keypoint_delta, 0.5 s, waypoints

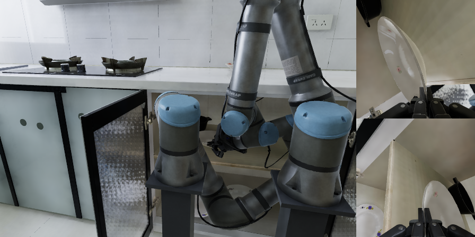R 145 416 897, -52 44 73, 24 -74 62, 4. L 212 418 904, -78 49 39, 23 80 -55, 4. Camera 863, 0 31 95, 100 0 0

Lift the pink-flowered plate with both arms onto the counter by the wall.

R499494498503498504501504498 L500494499499497501501504496
